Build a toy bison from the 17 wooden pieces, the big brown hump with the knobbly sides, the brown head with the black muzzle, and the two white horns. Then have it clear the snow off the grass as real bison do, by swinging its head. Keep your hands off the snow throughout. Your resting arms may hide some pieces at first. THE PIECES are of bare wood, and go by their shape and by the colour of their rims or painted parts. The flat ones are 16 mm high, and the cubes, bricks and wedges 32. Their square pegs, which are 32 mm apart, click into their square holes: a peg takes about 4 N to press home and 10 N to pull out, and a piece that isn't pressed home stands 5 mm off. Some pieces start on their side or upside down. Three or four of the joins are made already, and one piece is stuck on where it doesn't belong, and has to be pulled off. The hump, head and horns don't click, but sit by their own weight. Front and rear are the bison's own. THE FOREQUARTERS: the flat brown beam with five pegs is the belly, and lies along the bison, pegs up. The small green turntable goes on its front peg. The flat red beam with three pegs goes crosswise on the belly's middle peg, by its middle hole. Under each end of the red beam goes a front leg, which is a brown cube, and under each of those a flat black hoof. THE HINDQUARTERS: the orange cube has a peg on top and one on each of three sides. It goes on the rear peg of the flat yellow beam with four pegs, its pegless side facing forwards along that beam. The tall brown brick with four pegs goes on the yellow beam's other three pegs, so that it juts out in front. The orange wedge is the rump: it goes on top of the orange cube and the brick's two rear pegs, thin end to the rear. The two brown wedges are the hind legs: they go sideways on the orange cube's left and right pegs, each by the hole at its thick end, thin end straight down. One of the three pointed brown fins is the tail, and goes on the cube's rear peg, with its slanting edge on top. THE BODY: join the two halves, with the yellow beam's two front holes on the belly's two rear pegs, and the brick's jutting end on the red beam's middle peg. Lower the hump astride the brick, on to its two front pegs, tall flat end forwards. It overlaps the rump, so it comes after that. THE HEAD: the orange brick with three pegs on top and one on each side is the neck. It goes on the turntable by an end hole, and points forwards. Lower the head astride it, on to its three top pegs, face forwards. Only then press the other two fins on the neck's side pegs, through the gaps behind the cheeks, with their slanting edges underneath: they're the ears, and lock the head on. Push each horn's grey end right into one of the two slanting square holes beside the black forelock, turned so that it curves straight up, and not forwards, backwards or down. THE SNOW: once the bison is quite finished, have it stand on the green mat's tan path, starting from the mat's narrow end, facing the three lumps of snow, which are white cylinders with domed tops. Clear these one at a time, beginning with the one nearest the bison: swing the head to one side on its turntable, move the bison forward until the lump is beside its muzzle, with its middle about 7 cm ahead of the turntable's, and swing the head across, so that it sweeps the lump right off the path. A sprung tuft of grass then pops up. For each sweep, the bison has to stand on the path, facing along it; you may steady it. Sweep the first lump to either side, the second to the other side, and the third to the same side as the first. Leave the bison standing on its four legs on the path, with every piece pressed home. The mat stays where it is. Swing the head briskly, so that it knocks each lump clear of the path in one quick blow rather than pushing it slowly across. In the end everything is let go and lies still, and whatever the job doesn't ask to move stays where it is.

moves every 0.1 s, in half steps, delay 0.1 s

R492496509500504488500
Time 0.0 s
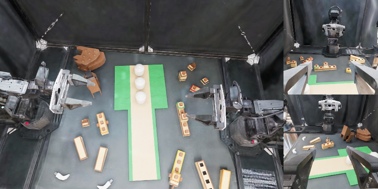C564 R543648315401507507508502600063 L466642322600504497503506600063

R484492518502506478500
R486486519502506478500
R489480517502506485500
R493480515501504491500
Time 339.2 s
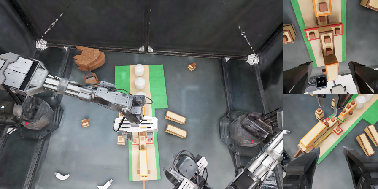C564 R531679272442562553568501573047 L504687292518595474402519503061

R502498497 L506510494530484528500
R502500497 L503508495532484525500
L503510495521490515500
R502500497 L503512495508496505500
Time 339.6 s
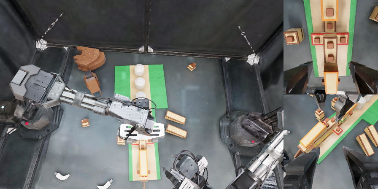C564 R531678272441561553568501573047 L504690292501600493400501495061

R500498496 L503514495
R502500497 L504512498
L499516497
L497518498501496503500
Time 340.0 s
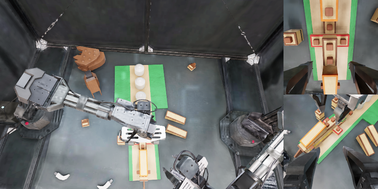C564 R531678272441561553568501574047 L505692292499600497400499494061

L497518498
L498514496
L498506496
L496502495
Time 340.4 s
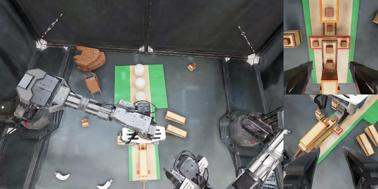C564 R531678272441561553568501574047 L505695292499600498400499494061

L498502496
L498502496
L496502495
L498500496
L498498496
L498498496
L496500495
L499498494
L498498496
L498498496
L499498494
L497516493
L497532493
L497538493
L497526493
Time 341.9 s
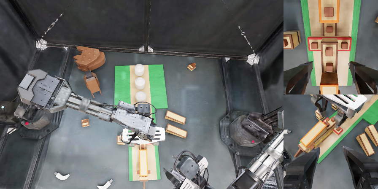C564 R531678272441561553568501574047 L505698292499600498400499494061

L495520492
L495520492
L495520492
L495518492
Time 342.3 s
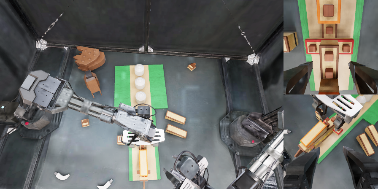C564 R531678272441561553568501574047 L505702292499600498400499493061

L495518492
L495518492
L495516492
L495510492
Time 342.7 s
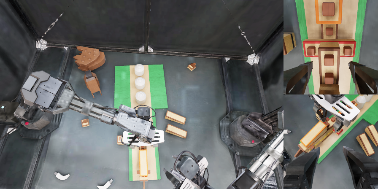C564 R531678272441561553568501574047 L505705292499600498400499493061

L495506492
L496502495
L496500495
L497500493
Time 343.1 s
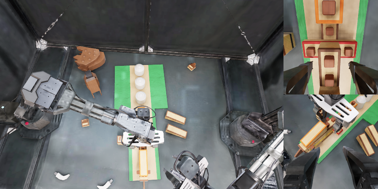C564 R531678272441561553568501574047 L505706292499600498400499493061

L498500496
L498500496
hold
hold
L498500496
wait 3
R496500507498486496500 L501498498498500499460
R493504515494470494500 L501498498498500499460
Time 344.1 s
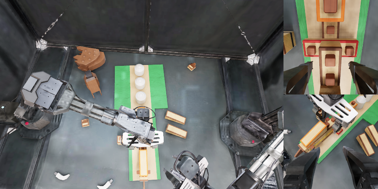C564 R531678272441561553568501574047 L505706291499600498400498493061

R489504526490462494500 L500468500501500498460
R486506529490460494500 L499438502501500498470
R489504521495474497500 L503440499499500497470
R491504518497478498500 L488430504498500492470
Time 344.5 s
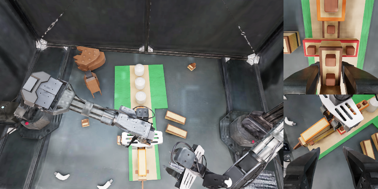C564 R530679275435566537551503586047 L503706291495600498400495493031

R494504517497476498500 L468422510498500492490
R490506524497472498500 L451416514498500492490
R491504518498482499500 L465436511498500492490
R491506518497482501500 L461440513499500494490
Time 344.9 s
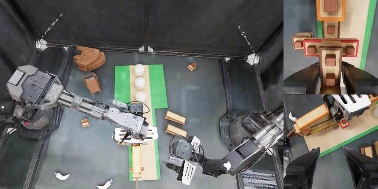C564 R528680279431568524537505593047 L497696293496600498400496492031

R492508524497478501500 L451436514
R488508530497474501500 L443426519499500494490
R491506522497482501500 L459444512499500494490
R491508522498482503500 L459446512
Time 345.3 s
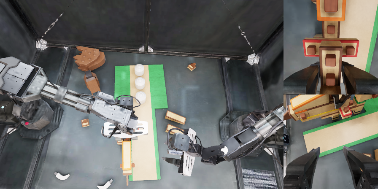C564 R526681284428568514525506597047 L488688296497600498400496492031

R490508524498476503500 L450442516
R487508532500474504500 L441434520
R490508527498484503500 L459448512
R491508522498484503500 L460450515
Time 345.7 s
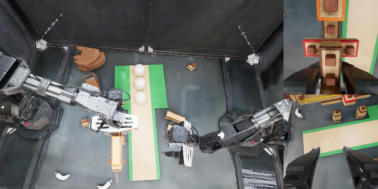C564 R525682288425566504512507599047 L480682298497600498400497492031

R489510526500478504500 L453444518
R488510535499478506500 L444434522
R490506527497488505500 L462450516
R488508530495484508500 L471456517
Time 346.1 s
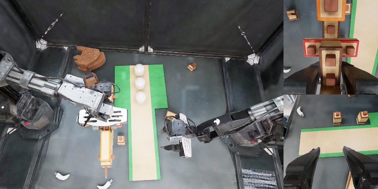C564 R523683293423564495499506600047 L472673300498600498400497492031

R483510539497474512500 L472454518
R479514556498470515500 L507476511
R483522558499466516500 L542502500
R485522554497466520500 L568524493
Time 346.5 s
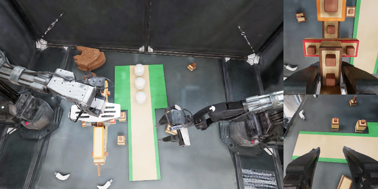C564 R520683299419557485486507599047 L467668302497600498400497492031

R483516550493470522500 L575534490
R483514546491472525500 L575538490
R481510545488472530500 L575538490
R478502543486474534500 L575538490
